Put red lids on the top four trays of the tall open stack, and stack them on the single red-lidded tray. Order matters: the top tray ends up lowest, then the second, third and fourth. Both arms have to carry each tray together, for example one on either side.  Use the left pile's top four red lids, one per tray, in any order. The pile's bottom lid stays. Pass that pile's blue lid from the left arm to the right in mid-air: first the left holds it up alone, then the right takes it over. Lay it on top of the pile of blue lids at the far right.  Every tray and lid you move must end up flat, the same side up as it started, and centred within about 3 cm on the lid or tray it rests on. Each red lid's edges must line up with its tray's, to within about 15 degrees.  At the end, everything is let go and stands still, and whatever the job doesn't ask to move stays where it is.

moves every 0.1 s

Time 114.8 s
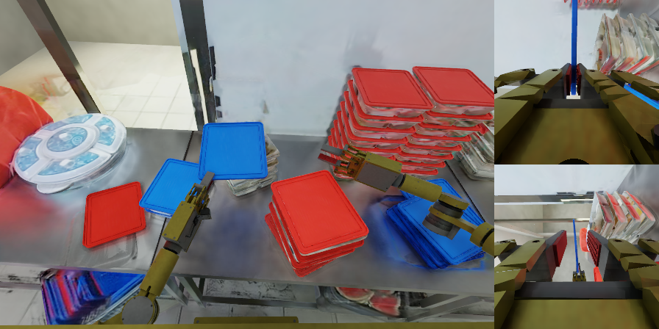C550 R556631378413500550500600499031e656614263 L476633356535494594502600506007e382642231 E500549

L558495510496510501494
L556494509496510501494
L545495508497508500494
L535495507498506500494
L523497505499504501494e520500502
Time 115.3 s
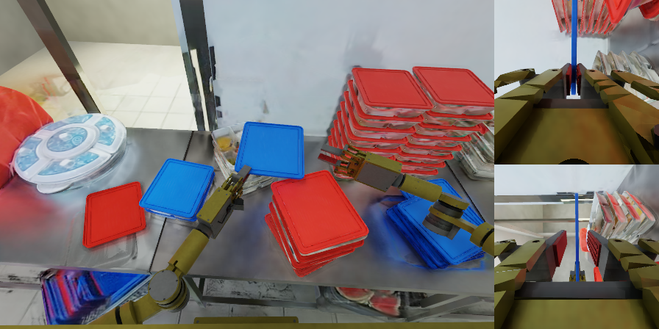C550 R556631378413500550500600499031e656614263 L499631360548500588500600500007e397643238 E500549

L514497503e515499497
L506499501
hold
hold
hold
R495500500
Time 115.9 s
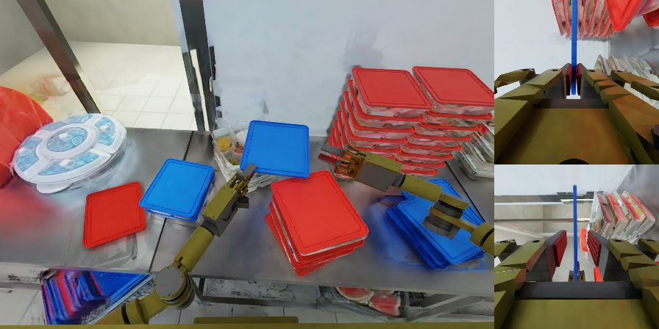C550 R556631378413501550500600499031e656614263 L503631361549500587501600500007e401643237 E500549

R491500501
R486499501
R481499502
R479499502
R480498502
